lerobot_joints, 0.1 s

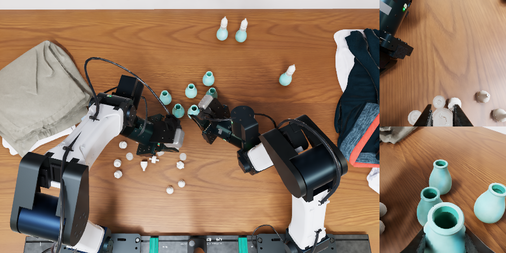R joints 26 119 35 63 -26 -10, 366 8 52, 57 75 -34, 80 -60 0, 26. L joints -13 98 58 -50 48 87, 248 62 112, -16 -72 -68, -98 19 3, 18. Camera 24 30 908, 33 -1 -94, 0 -100 1
{"right_j1.pos": 25.8, "right_j2.pos": 119.2, "right_j3.pos": 34.6, "right_j4.pos": 62.7, "right_j5.pos": -25.5, "right_j6.pos": -9.6, "right_grip.pos": 28, "left_j1.pos": -13.1, "left_j2.pos": 98.0, "left_j3.pos": 58.3, "left_j4.pos": -50.1, "left_j5.pos": 47.8, "left_j6.pos": 86.7, "left_grip.pos": 19}

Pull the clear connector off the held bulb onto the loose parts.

{"right_j1.pos": 25.8, "right_j2.pos": 124.0, "right_j3.pos": 35.2, "right_j4.pos": 65.6, "right_j5.pos": -23.0, "right_j6.pos": -7.9, "right_grip.pos": 17, "left_j1.pos": -12.1, "left_j2.pos": 93.7, "left_j3.pos": 48.4, "left_j4.pos": -43.1, "left_j5.pos": 48.4, "left_j6.pos": 87.6, "left_grip.pos": 5}
